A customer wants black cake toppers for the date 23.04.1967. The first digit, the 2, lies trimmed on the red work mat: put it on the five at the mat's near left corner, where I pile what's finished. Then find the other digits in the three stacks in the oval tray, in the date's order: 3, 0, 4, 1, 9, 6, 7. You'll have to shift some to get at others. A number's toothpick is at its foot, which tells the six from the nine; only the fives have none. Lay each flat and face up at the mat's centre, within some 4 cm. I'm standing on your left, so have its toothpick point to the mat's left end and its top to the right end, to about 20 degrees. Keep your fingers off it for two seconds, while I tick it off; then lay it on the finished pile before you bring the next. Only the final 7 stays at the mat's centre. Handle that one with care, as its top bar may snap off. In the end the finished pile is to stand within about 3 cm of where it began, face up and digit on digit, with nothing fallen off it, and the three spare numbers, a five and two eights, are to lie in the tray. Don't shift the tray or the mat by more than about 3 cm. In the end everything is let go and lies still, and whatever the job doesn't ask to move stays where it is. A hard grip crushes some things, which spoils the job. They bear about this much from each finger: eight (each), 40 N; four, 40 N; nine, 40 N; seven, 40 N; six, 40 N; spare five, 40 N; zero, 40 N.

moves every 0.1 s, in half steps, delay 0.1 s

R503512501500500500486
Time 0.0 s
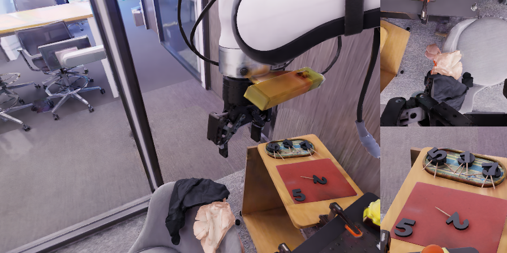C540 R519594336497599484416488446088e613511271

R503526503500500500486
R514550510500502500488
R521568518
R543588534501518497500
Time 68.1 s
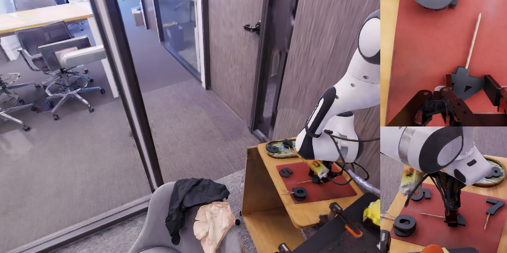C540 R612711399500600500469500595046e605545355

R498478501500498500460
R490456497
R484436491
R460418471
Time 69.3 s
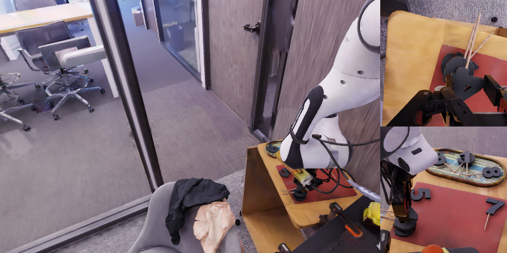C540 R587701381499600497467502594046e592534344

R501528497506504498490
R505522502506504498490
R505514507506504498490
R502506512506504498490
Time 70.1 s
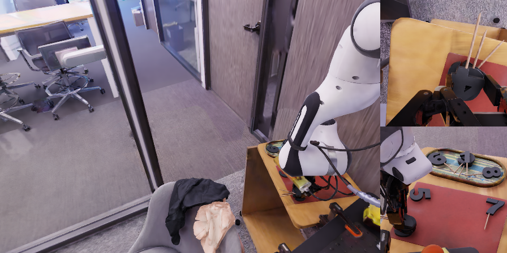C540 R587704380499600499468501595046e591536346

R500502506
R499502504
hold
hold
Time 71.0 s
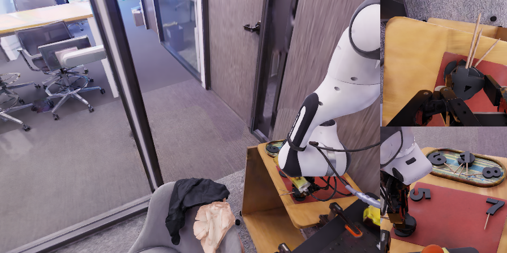C540 R587704381500600500468500595046e591536347

R501488502500500500525
R501478504500500500518
R507468525500492500509
R511458545499484498500
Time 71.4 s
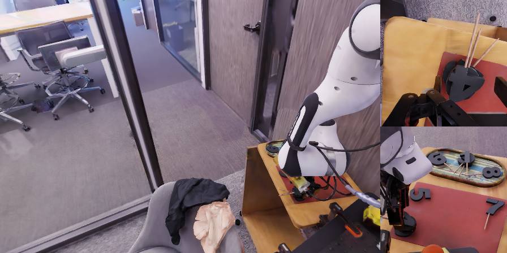C540 R587704382499600500468499595071e592536346

R520454576499456498500
R525454597497430499500
R528462613496408499500
R535470619495396498500
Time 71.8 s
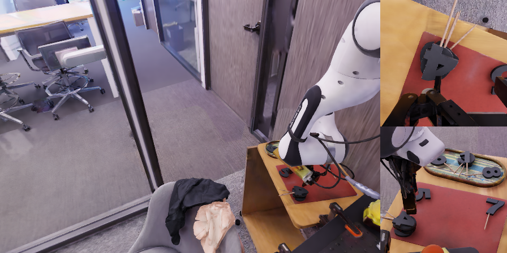C540 R589699396499600503445497584071e594535346

R541480624495388498500
R542492623494384496500
R539506624494384496500
R535516625492382496500
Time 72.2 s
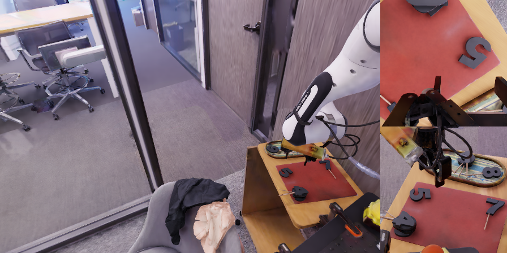C540 R595695415499600503410498543071e601537349

R532524631492382496500
R533530639494382496500
R534538634494398496500
R532546629494412496500
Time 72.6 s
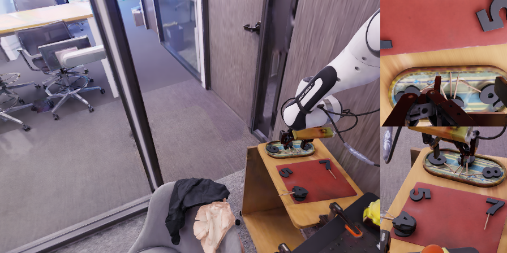C540 R599696435499600502401499488071e608546355

R525554597494440496500
R519558572495462498500
R510554541494478496500
R507546521494484496500
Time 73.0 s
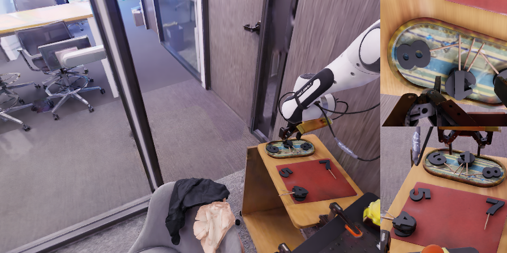C540 R602703447498600502405499468071e612557361

R505528509494488496500
R505514502494490496500
R506504500496490495500
R508498497495490493500
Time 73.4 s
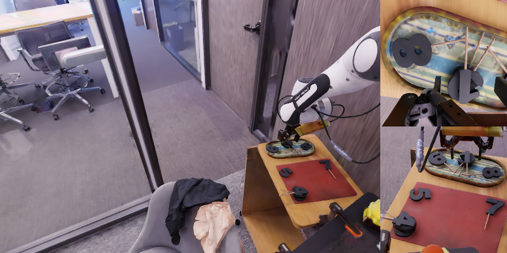C540 R601707449497600502405498468071e612561363

R507498495494490494500
R507498495494490494500
R505500496496492495500
R503500497497494497500
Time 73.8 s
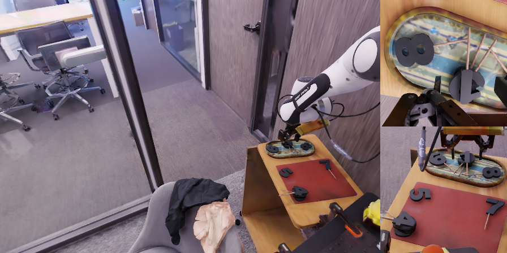C540 R602707449499600500406499465071e612561363

hold
hold
hold
hold
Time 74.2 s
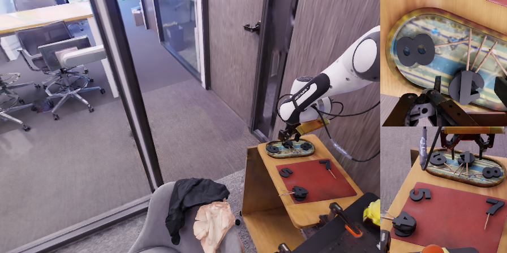C540 R602707448500600499407499463071e612562363

hold
hold
hold
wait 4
R498500501500500500460
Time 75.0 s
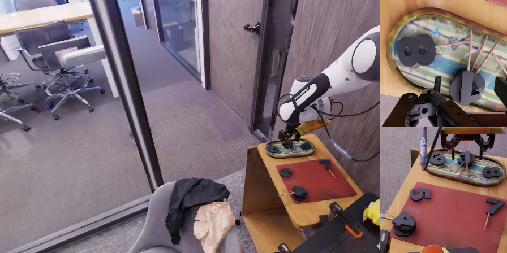C540 R602707448500600499407500463070e612562363

R500500500500500500460
R500500500500500500460
R500500500500500500460
R500500500500500500460
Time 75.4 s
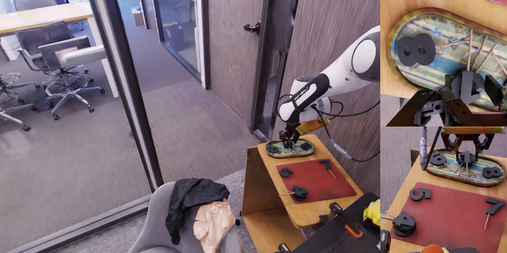C540 R602707448500600499407500463034e612562363

R500500500500500500462
R500500500500500500472
R500500500500500500482
R500500500500500500488
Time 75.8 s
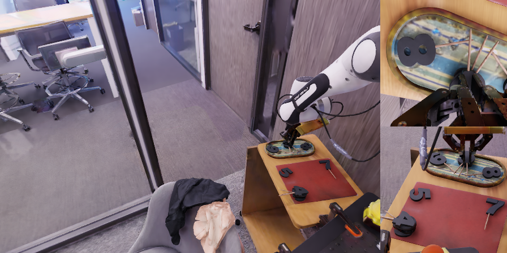C540 R602707448500600499407500463013e612562363

R500500500500500500488
R499488498500500500488
R499476498
R504464475500516500490
R508454451500530500490
R512452420500562500490
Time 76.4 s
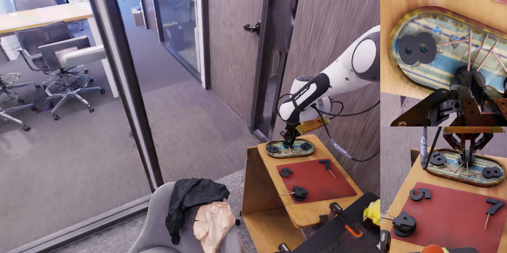C540 R603705447500600499405500470013e611559362

R512452394500588500490
R511458384503606501490
R509462380504614501490
R509468380504618501490
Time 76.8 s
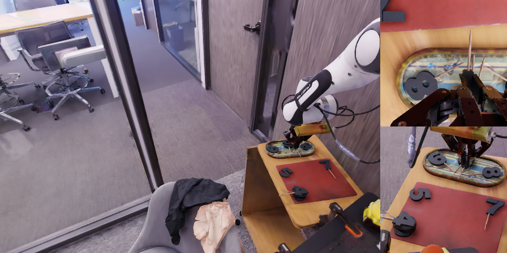C540 R606703435500600498402501519013e607551359

R511472380504620499490
R512476382504620499490
R513478383504620499490
R513484383504620501490
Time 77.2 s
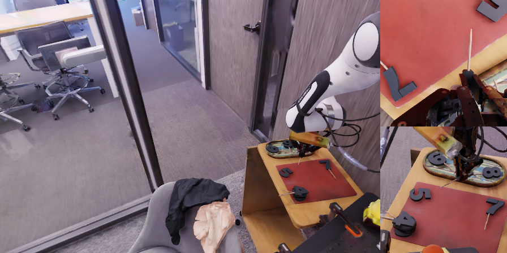C540 R608703423500600498424502565013e603546355

R514488381504620501490
R517498378504612499490
R518506375504604499490
R515514397504574499490
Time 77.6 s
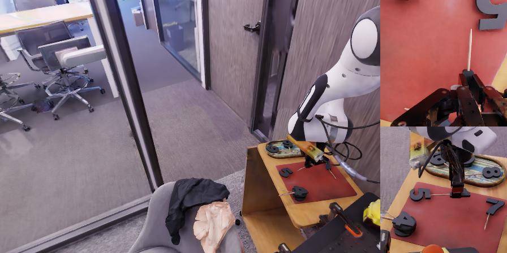C540 R610705408500600498470502595013e600543353

R512520418504546499490
R505518447504526499490
R502520470504516501490
R502514482504512501490
